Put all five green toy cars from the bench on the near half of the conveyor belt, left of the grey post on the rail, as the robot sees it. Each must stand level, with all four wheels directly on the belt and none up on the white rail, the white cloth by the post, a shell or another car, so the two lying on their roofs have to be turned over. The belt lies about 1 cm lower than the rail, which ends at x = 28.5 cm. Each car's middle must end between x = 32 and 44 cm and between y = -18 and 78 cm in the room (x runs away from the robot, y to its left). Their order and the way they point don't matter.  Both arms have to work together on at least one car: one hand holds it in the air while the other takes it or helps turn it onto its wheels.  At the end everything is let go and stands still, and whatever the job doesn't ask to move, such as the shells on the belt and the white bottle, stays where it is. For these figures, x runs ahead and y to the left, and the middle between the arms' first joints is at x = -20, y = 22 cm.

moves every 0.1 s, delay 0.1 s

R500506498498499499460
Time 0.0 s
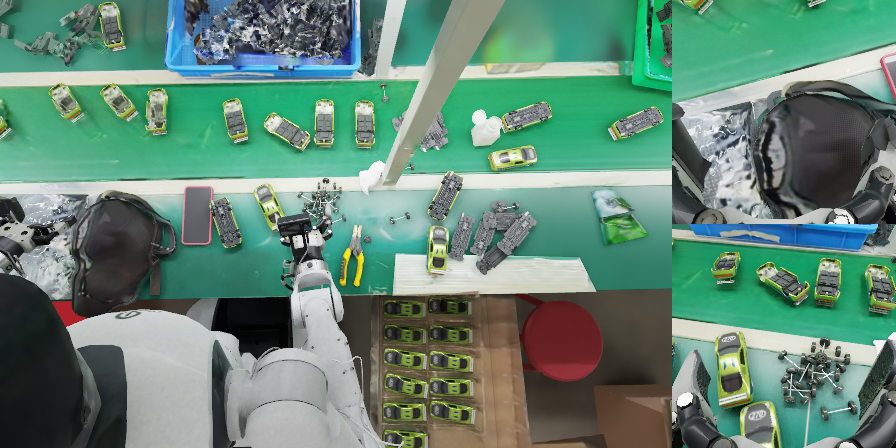C581 R479728300483528595598499518121e510701164 L333724297521558579597499475120e344710176

R499511495496499499460
R499522490490497497466
R498531485484495495485
R498534482480492493495
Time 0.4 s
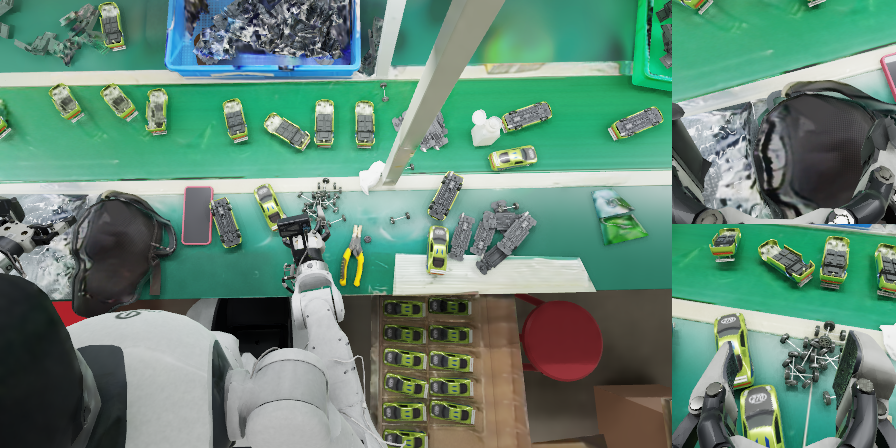C581 R479737296481542589597497522075e513700166 L333724297521558579597499475120e344710176

R498534481477491493500
R499528482477492492500
R498523482479492493500
R496516481483493495500
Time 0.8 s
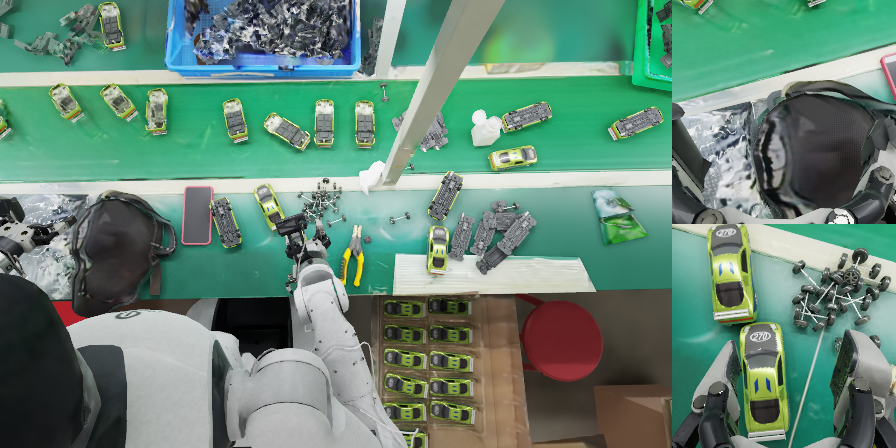C581 R478751287477572566594498535075e520700171 L333724297521558579597499475120e344710176

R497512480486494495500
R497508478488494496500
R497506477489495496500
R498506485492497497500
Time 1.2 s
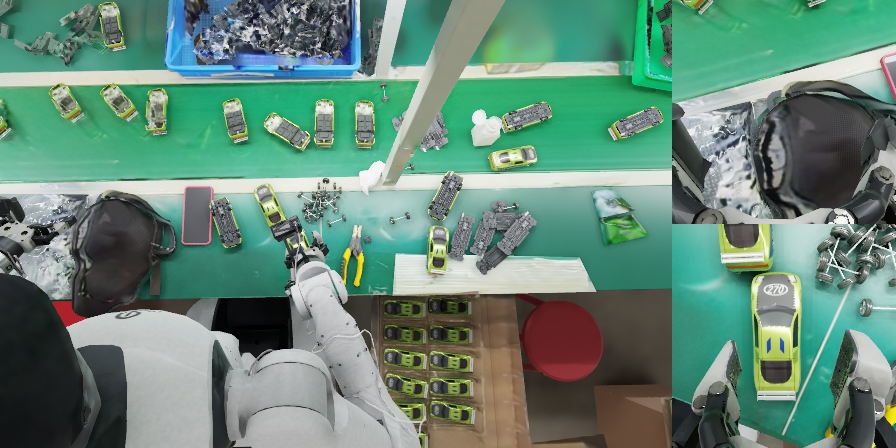C581 R477756277478585548591499542075e524700175 L333724297521558579597499475120e344710176

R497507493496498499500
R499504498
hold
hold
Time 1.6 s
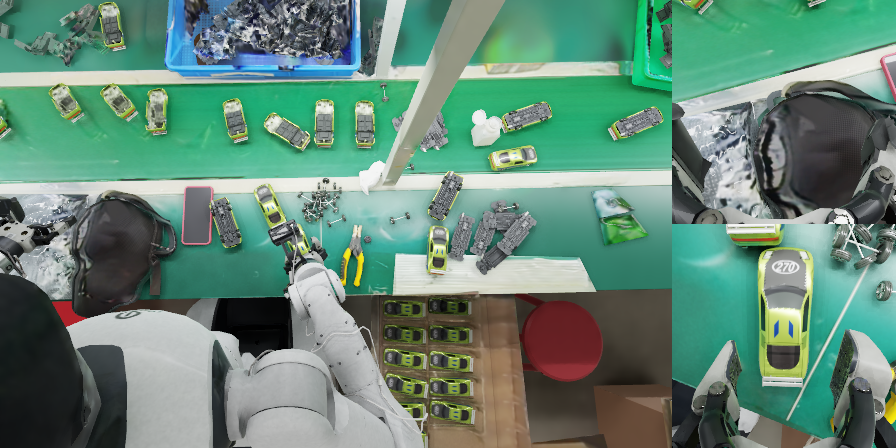C581 R477757275478587545590500544075e525700176 L333724297521558579597499475120e344710176

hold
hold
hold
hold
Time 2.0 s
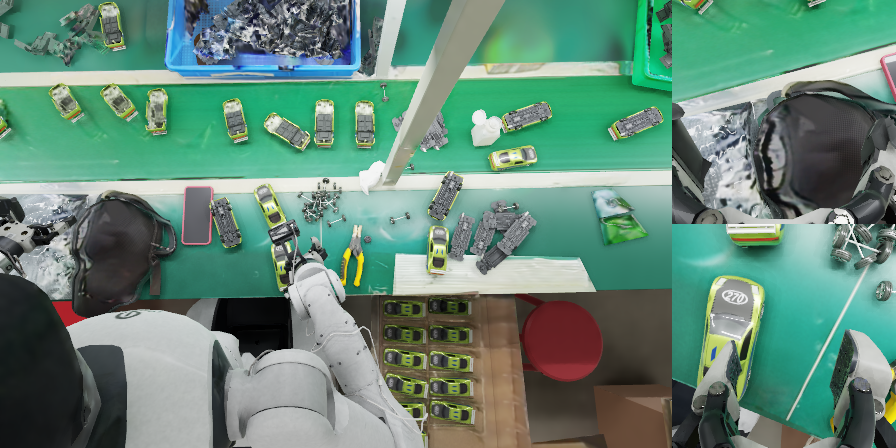C581 R477757275478587545590500544075e525700177 L333724297521558579597499475120e344710176

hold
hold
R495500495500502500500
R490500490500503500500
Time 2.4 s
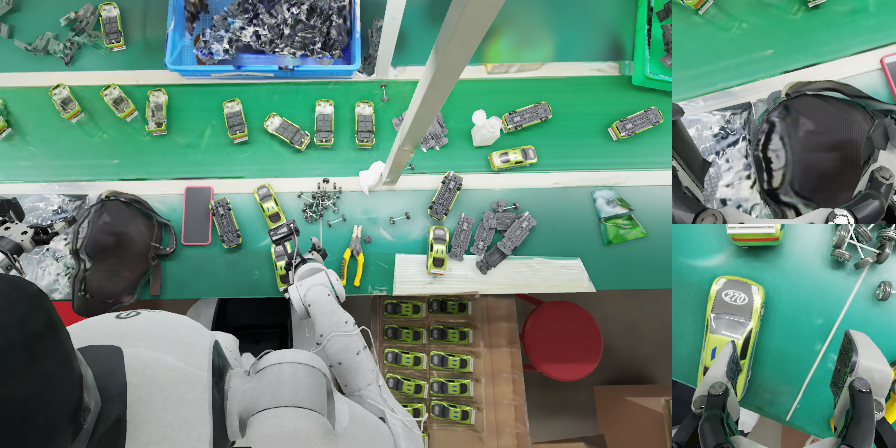C581 R477757275479587546590499543075e523700175 L333724297521558579597499475120e344710176

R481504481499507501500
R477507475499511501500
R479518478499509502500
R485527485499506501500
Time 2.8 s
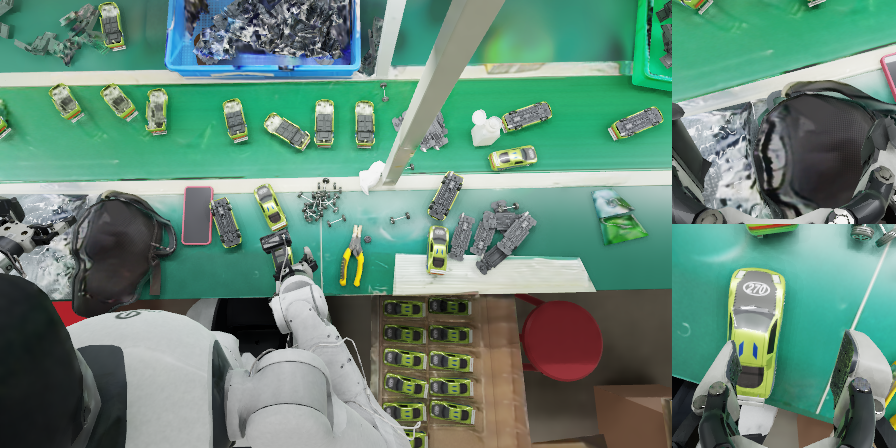C581 R469760268484586548595500532075e519701171 L333724297521558579597499475120e344710176

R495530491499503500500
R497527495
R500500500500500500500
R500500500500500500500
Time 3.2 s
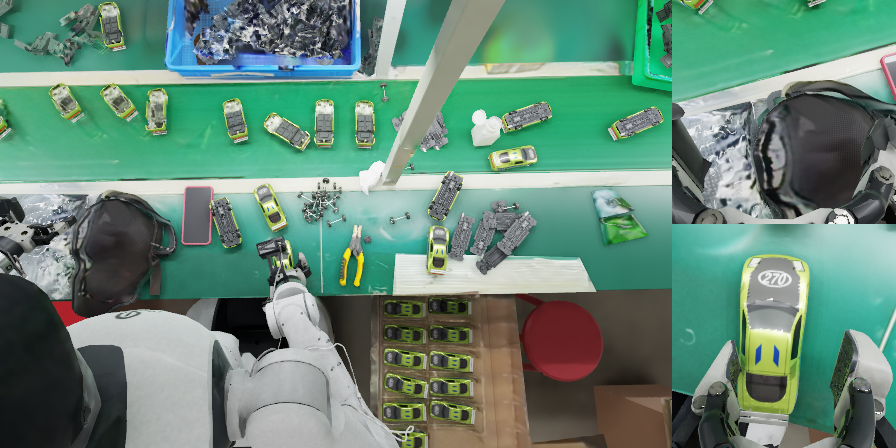C581 R467767267484586549595500530075e516701169 L333724297521558579597499475120e344710176

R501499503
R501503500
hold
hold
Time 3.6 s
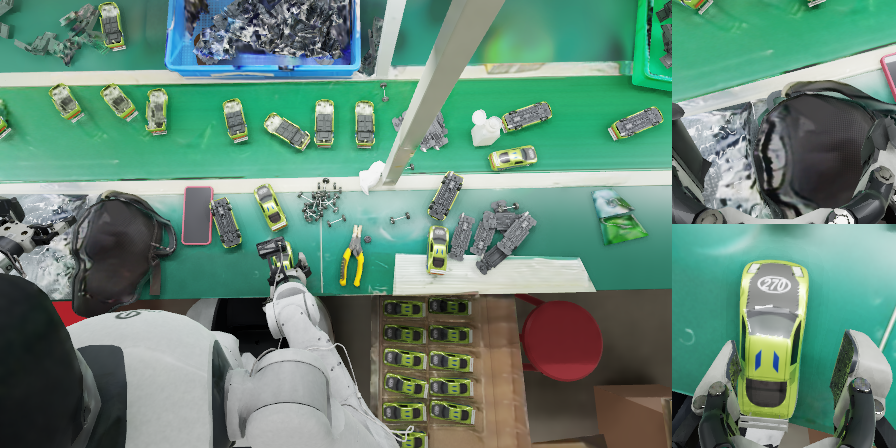C581 R467766267484585550595500530075e515701169 L333724297521558579597499475120e344710176

R494502498499502500500
R489503496499504500500
R490508496498505500500
R495514498497506500500
R498513500499504500500
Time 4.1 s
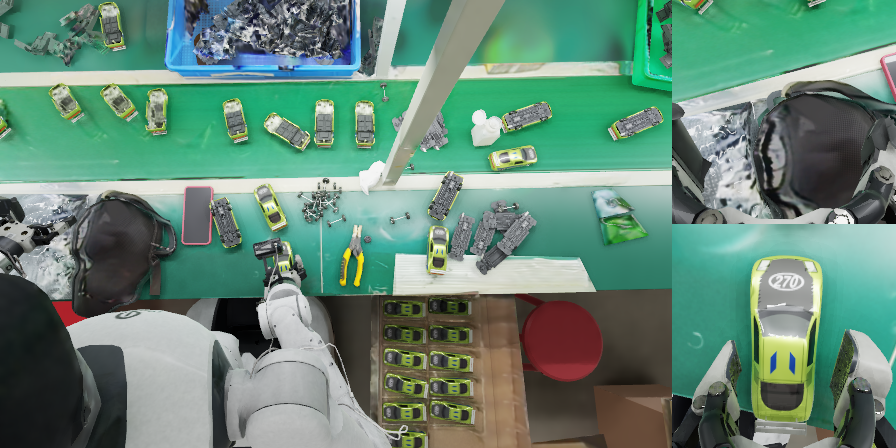C581 R464770266488587549597500524075e512703168 L333724297521558579597499475120e344710176

R499509500
R500504500500500500460
R500502499499500500460
R500500500500500500460
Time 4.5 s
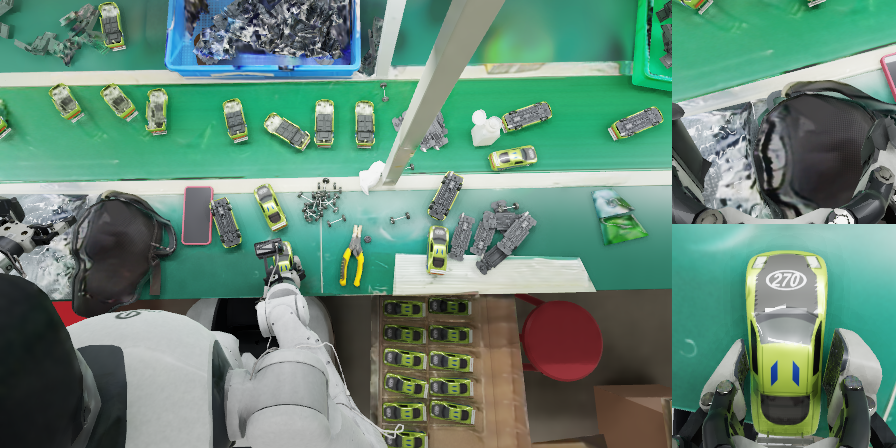C581 R464772266488587549597500523059e510704169 L333724297521558579597499475120e344710176

R500500500500501500460
R500494502500501500460
R499488503500500500460
R498472511
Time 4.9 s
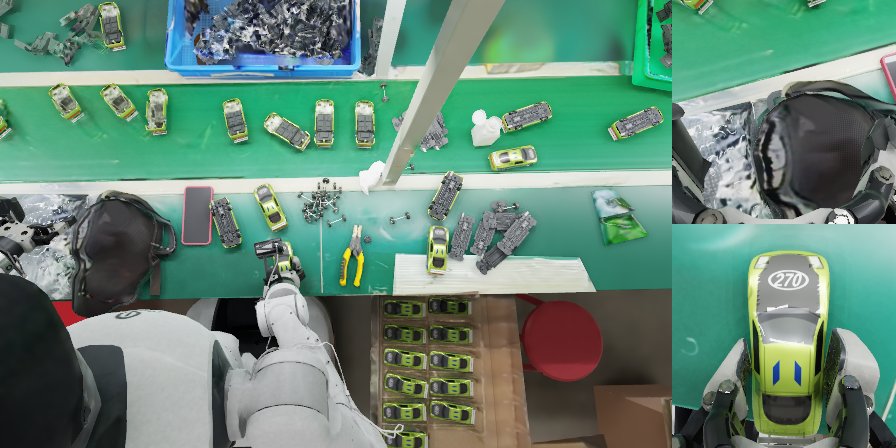C581 R464771266489587548597500523059e510705169 L333724297521558579597499475120e344710176

R497462516501498500490
R494463530502494500490
R493471539502490500490
R491480556502484500490
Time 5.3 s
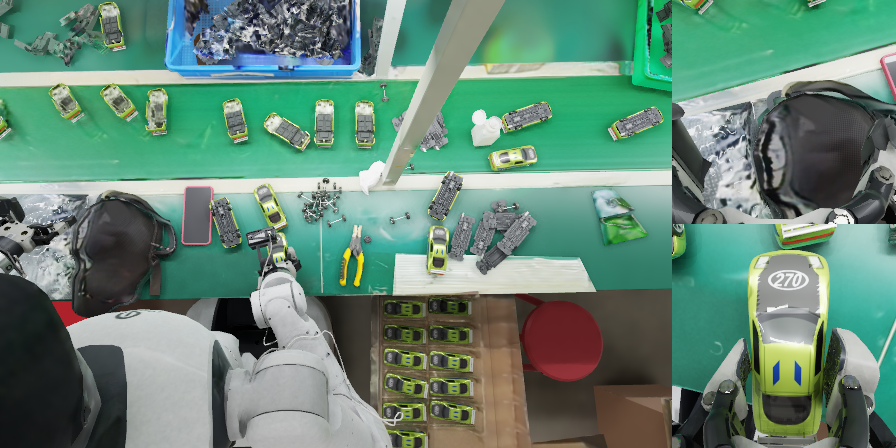C581 R461758275484587546595501531059e511711181 L333724297521558579597499475120e344710176

R490487567502479500490
R491492575503476499490
R491497575503475499490e511501586
R491499574502474500490e511491586
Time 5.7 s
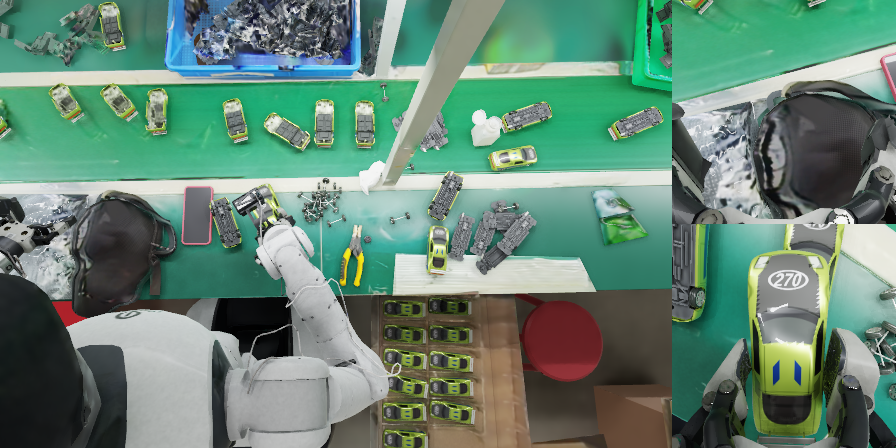C581 R456756297470587539580502559059e511717206 L333724297521558579597499475120e344710176

R494500574502472499490
R494501573502475499490
R492502570501477500490
R492509559500481500490e482471565
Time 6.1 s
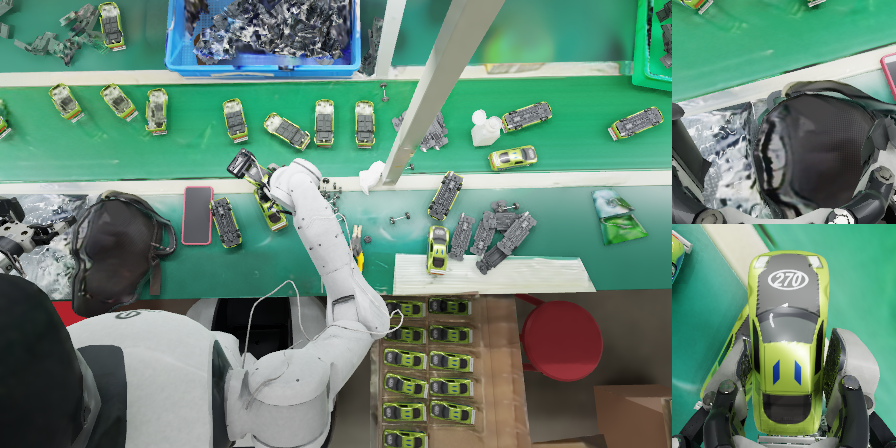C581 R452758327456587523546500589059e509710239 L333724297521558579597499475120e344710176

R495516552500486500490e481468557
R499523533500490499490
R499525519500493499490
R499520507500496500490
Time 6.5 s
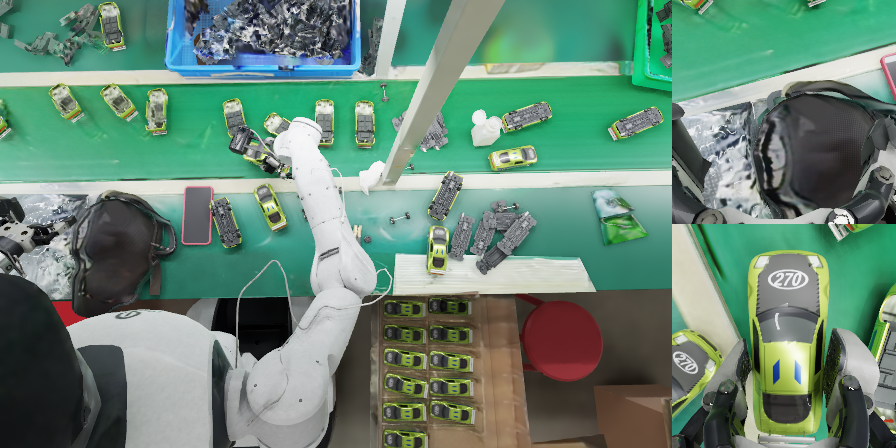C581 R450766342452586516532500595059e503702256 L333724297521558579597499475120e344710176

R499512503e501490509
R499505501e504492506
R503502501
R501499502
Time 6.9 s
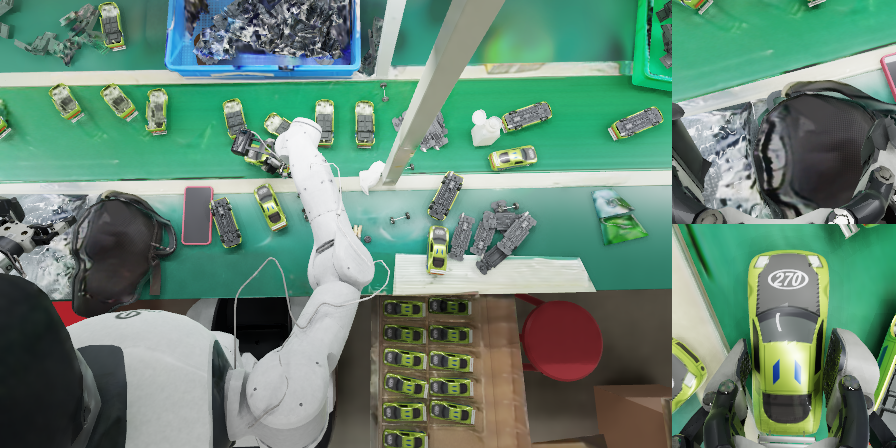C581 R450771342452586515529500596059e502699259 L333724297521558579597499475120e344710176

R500499502
hold
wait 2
R500502501
R500505500
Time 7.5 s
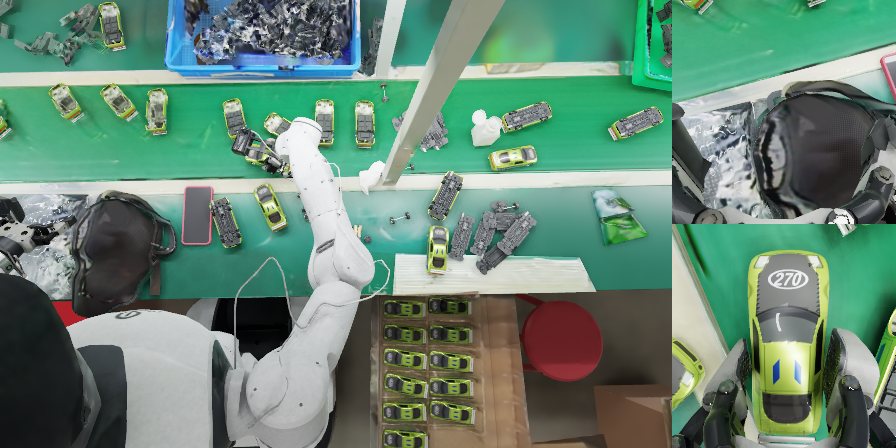C581 R450771343452586515530500595059e502699260 L333724297521558579597499475120e344710176

R500507500
R499508500500499501490e502493505
R499506499e504492506
R504505500
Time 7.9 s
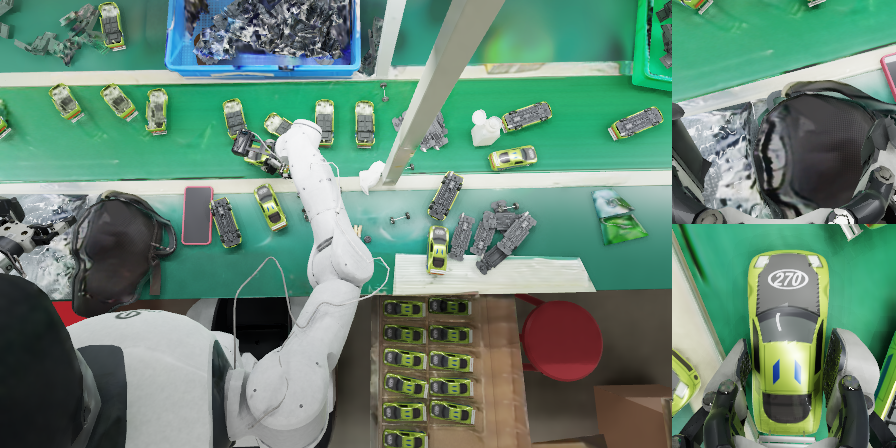C581 R449773343450586515529500596059e502698261 L333724297521558579597499475120e344710176

R503502501500500499514
R503502500500500499513
R503502499500500499511
R502501499e506493504
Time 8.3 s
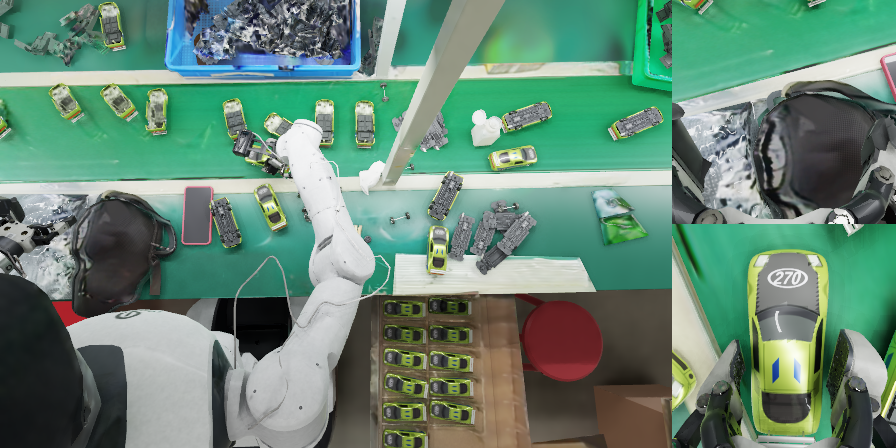C581 R450773343451586515529500596070e503697261 L333724297521558579597499475120e344710176

R502496499e509491504
R503489500
R500475501500501500500
R499466500
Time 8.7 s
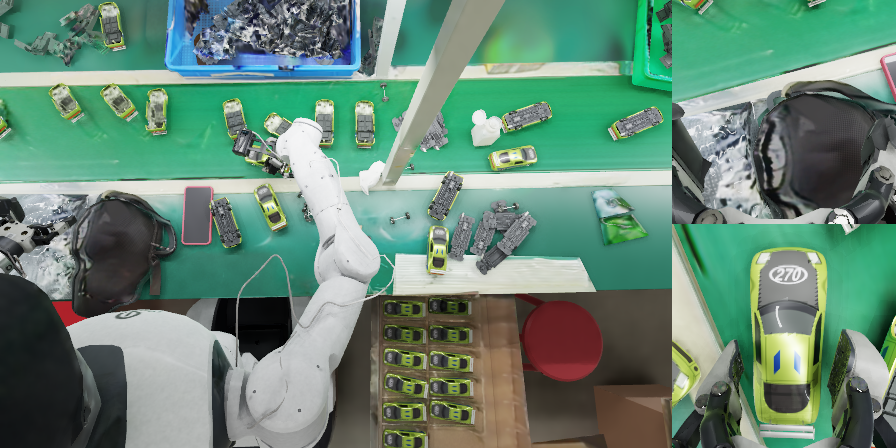C581 R450769342452587514529500596071e507695261 L333724297521558579597499475120e344710176

R494466494500506501500
R488473485500510501500
R479484469500514501500e524508479
R475490461499519501500e520512475
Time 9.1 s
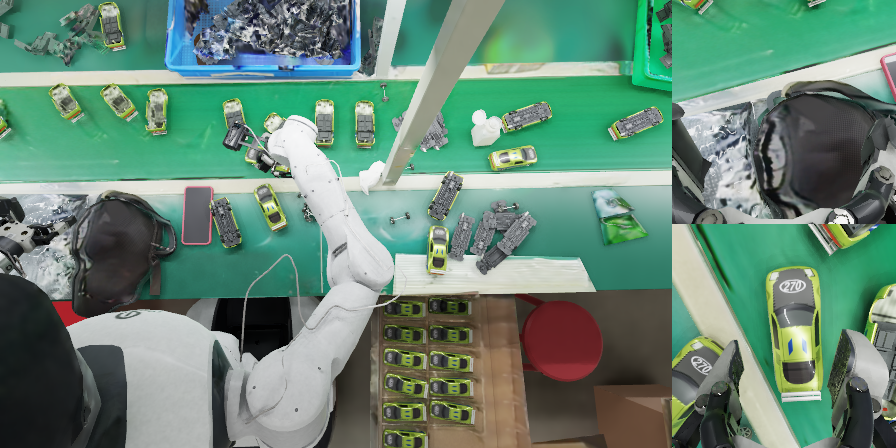C581 R447757339455586524545499589071e513697256 L333724297521558579597499475120e344710176

R471496452498522500500
R468499450499525501500
R466500448499525501500
R466502447498525501500
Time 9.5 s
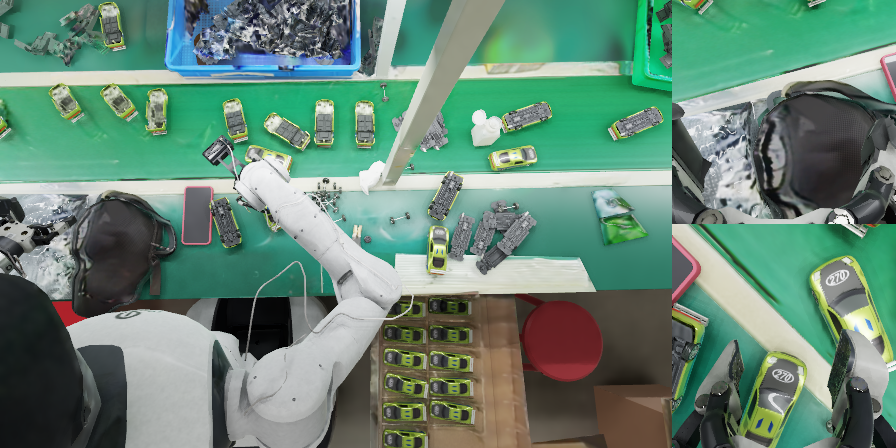C581 R437755323469586540576498565071e515703248 L333724297521558579597499475120e344710176

R464501449498522502500
R466501451498519502500
R472504458498513501500
R475506463498509501500
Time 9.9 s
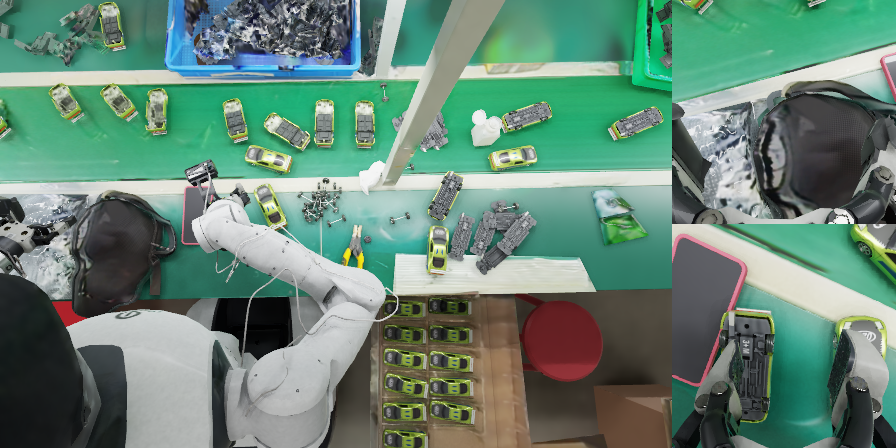C581 R426754307481586547592499539071e508710244 L333724297521558579597499475120e344710176

R485509476498505500500
R490510484498501500500
R497508491e494507491
R497506493e496506491
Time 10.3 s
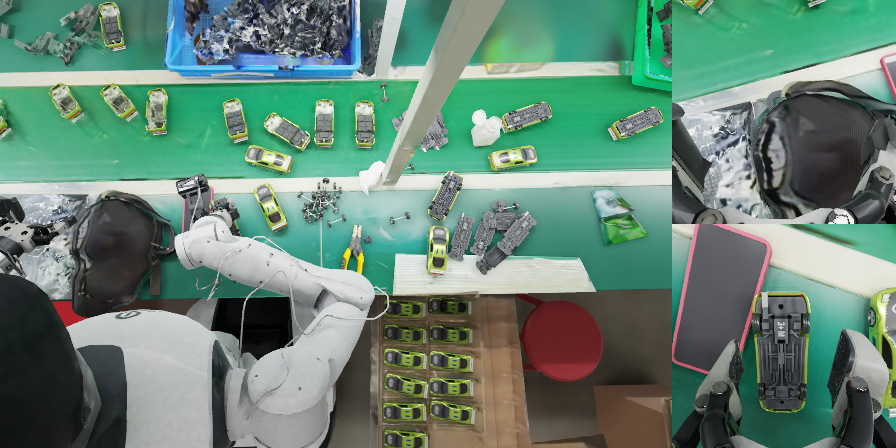C581 R422756302484586548594499534071e504712242 L333724297521558579597499475120e344710176

R498504493
R499503495
R499503495
R499503495
R499503496
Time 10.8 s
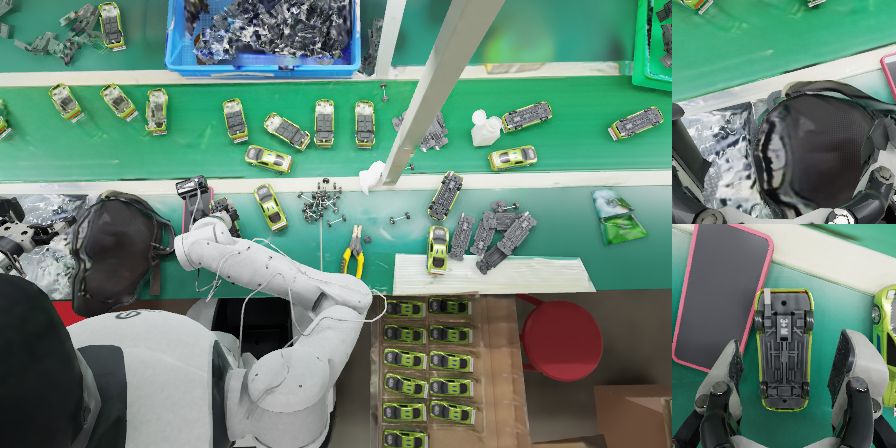C581 R422756301484587547594499534071e503713241 L333724297521558579597499475120e344710176

R499501498
hold
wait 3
R498506505
R496512509
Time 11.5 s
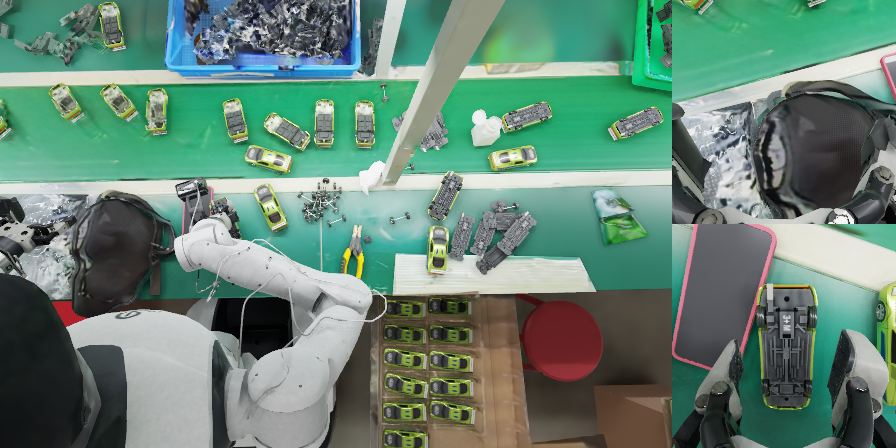C581 R421757301483587547594500534071e502714240 L333724297521558579597499475120e344710176

R497521507
R499526503e490512482
R500522499e490511481
R500515498
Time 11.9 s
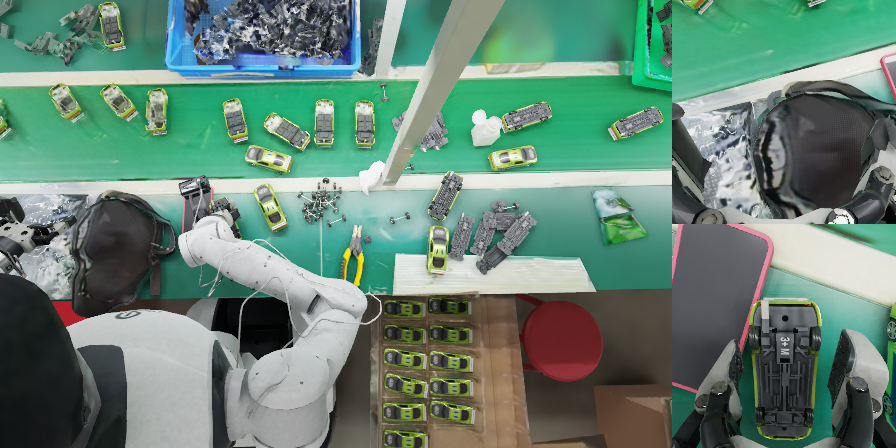C581 R421766303483587547594499534071e500716237 L333724297521558579597499475120e344710176

R499506500500501501460 L504500501500500499460
R500502500500501500460 L509501501499500498460
R499500499500500500460 L520502503498501495470
R499500499500500500460e495504492 L529501505498501492490
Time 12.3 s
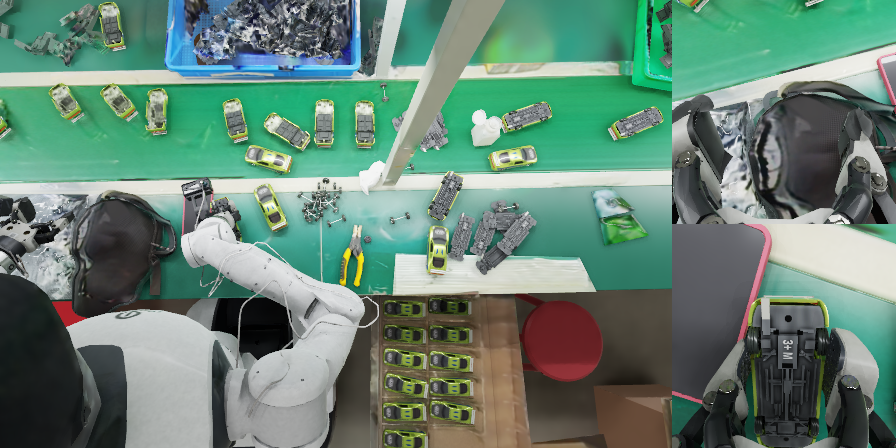C581 R421767303484587547594500533058e499717235 L337724298522559578597496475080e345711177

R499494500500500500460e495504493 L541502507496501487500
R499487499499500501460 L550503507495502483500
R500473502 L554502509494503480500
R502464505 L553504509493503478500
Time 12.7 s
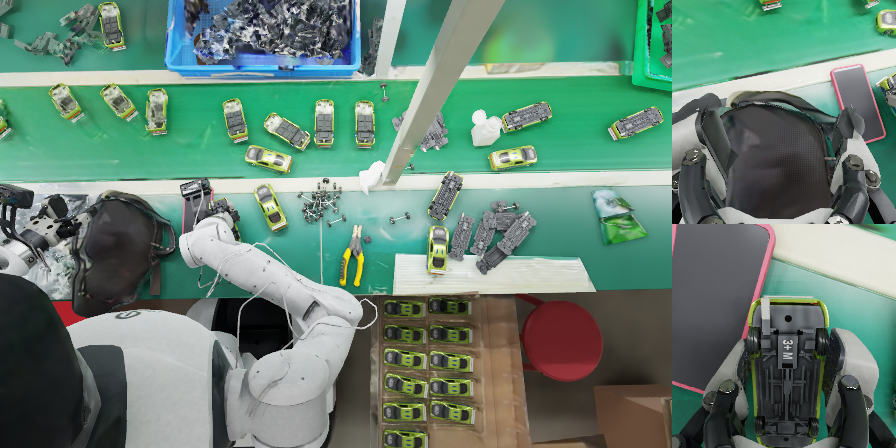C581 R420764302483587546594500534058e498718234 L352725300535558574594476475078e348713181

R505464511499501509490 L551503509493502477500
R508470514497502518490e513502487 L549504507492502477500e507505513
R515476516495504524490e517504476 L547503507492503477500e504504512
R516479514493504527490 L545504507492503477500
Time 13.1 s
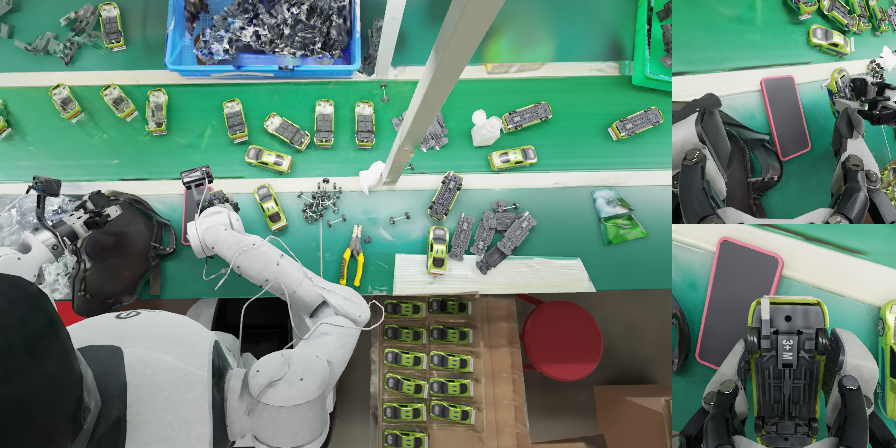C581 R421751305468585542592519533058e502717233 L373727303555550567579444477078e353716187

R519482517493504528490 L545504507492502477500
R518485516493504528490 L546504507492502477500
R519489515492505528490 L546503507492502477500e513503510
R518489516492505528490 L546503507492502477500e512502510
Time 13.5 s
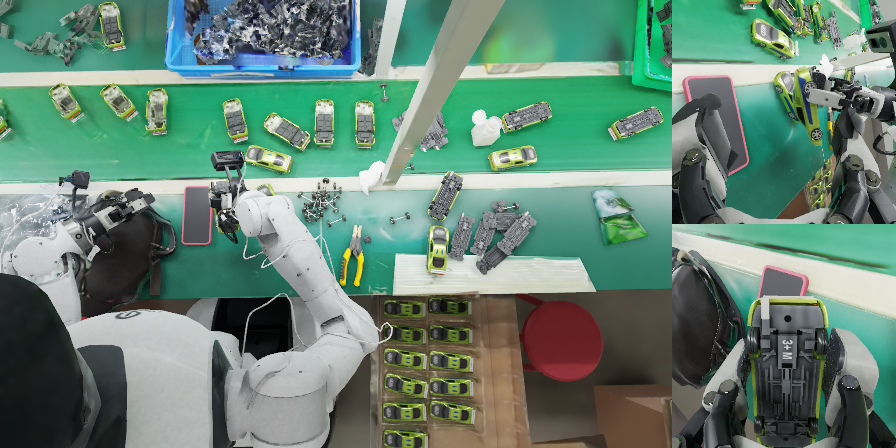C581 R426742311432565534573563525058e505719223 L393728306573534559552416484078e361718192

R518490516491504528490 L548505507492503477500
R517491516491504528490 L551504508492503477500
R518491516492504527490 L550503507493502479500
R518491516492504527490 L549503506494502481500
